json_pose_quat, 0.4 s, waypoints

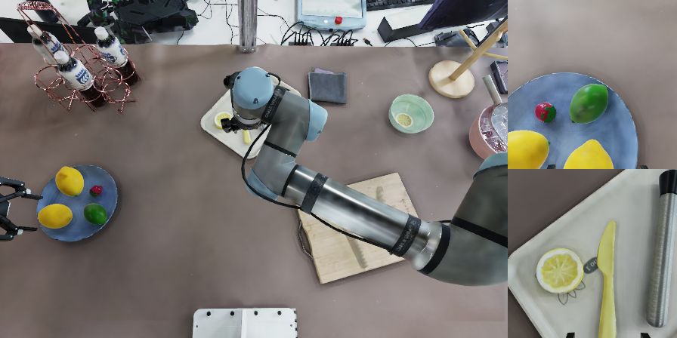R 618 -3 74, 25 6 -97, 23 -97 0, 61. L 353 518 116, 3 -47 -88, -100 -7 0, 75. Camera 212 -14 816, 35 -2 -94, -1 -100 1
{"right": {"position": [0.618, -0.003, 0.074], "rotation": [0.016, -0.985, -0.113, -0.127], "gripper": 0.061}, "left": {"position": [0.353, 0.518, 0.116], "rotation": [0.164, 0.710, -0.662, 0.177], "gripper": 0.075}}

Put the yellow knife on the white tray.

{"right": {"position": [0.615, -0.007, 0.102], "rotation": [0.014, -0.986, -0.110, -0.127], "gripper": 0.060}}
